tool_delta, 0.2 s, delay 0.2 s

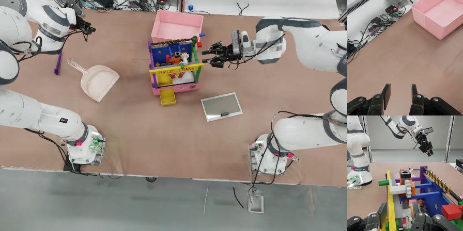R 158 783 579, -96 29 3, 3 -2 100, 42. L -457 823 800, 35 79 50, 68 14 -72, 34. Camera 1090, 1 95 32, 100 -1 0

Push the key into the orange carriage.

R500500500500500500499 L426470496505495482501
